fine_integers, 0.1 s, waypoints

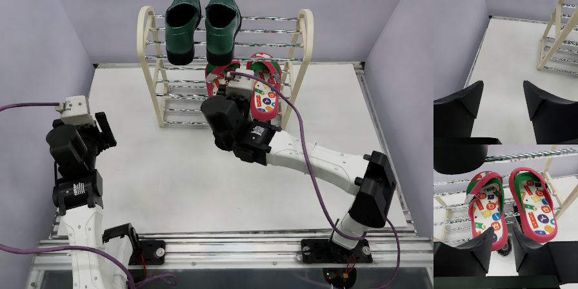R 350 -4 307, 97 -16 -16, -16 -99 -3, 30. L 271 374 285, 95 19 -26, 20 -98 0, 61. Camera -169 48 948, 50 0 -87, -1 -100 0
35023,-376,30728,23204,-2163,19768,3014,27070,37421,28502,-23836,-2434,-18365,6055

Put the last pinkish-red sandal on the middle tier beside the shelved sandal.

done
